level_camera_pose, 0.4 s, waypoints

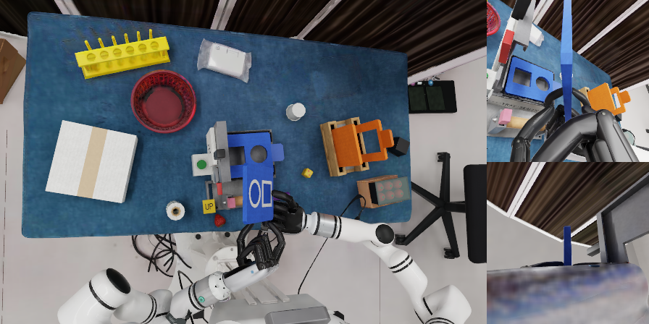R 250 715 -23, -44 -52 73, -78 62 -3, 8, tips -8 101 110, -28 110 142, -26 72 85, -38 80 64, -56 81 57. L 214 672 -90, 37 47 80, 77 -64 2, 32, tips 24 95 113, 48 127 137, 41 79 83, 54 82 67, 68 86 54. Camera 949, 25 97 6, 97 -25 0
R563679244456448573422562497008t500500500i500500500m500500500r500500500l500500500 L553668228537547580577436502032t500500500i500500500m500500500r500500500l500500500

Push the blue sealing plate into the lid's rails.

R563679244456448573422562497000 L556671232538546580576435502038
